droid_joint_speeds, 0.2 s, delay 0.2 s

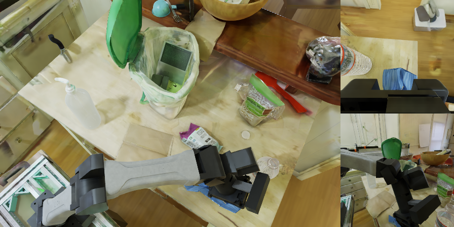R joints -39 130 120 -54 22 35, 376 -353 89, 8 -54 -84, -98 -19 3, 18. Camera 187 -299 829, 35 29 -89, 65 -76 1

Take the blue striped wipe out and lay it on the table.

[-0.03, 0.10, -0.17, 0.29, -0.02, -0.01, 1.00]
